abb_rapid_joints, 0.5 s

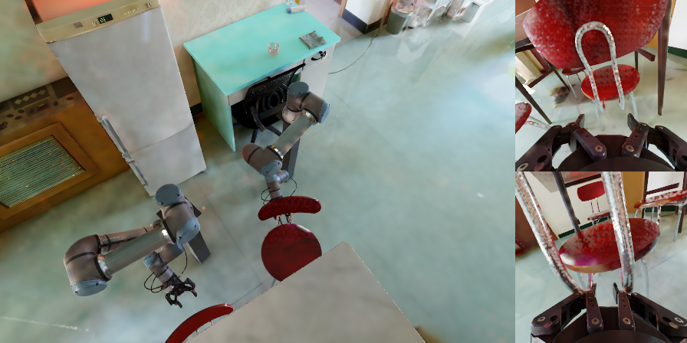R joints -180 14 101 -235 -43 148, -333 -24 -385, -74 33 -59, 57 78 -27, 37. L joints 166 0 142 -214 -37 88, -293 688 -249, -81 1 -59, 20 94 -27, 88. Camera -712 618 1455, 35 -37 -86, -72 -69 0
T_ROB_R: MoveAbsJ [-179.7,13.6,100.7,-234.6,-42.5,148.3], vmax, fine, tool0;
T_ROB_R: g_MoveTo 36.9;
T_ROB_L: MoveAbsJ [166.1,-0.4,142.4,-214.4,-37.4,87.9], vmax, fine, tool0;
T_ROB_L: g_MoveTo 87.6;

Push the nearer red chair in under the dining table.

T_ROB_R: MoveAbsJ [-172.1,11.2,91.5,-229.3,-46.4,156.5], vmax, fine, tool0;
T_ROB_R: g_MoveTo 38.1;
